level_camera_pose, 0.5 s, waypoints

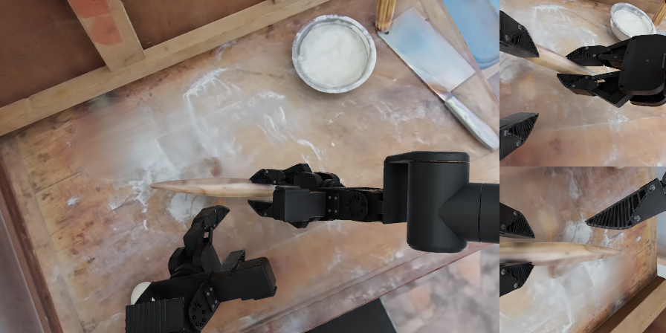R 14 1023 198, -66 72 20, 3 -24 97, 30. L -31 980 119, 30 79 54, 33 44 -83, 70. Camera 1090, 0 97 22, 100 0 0
R503756299434572520503476597030 L492745280530579554533544417070

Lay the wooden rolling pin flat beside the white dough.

R504755293430571501468467589000 L494746281537576554541539417070
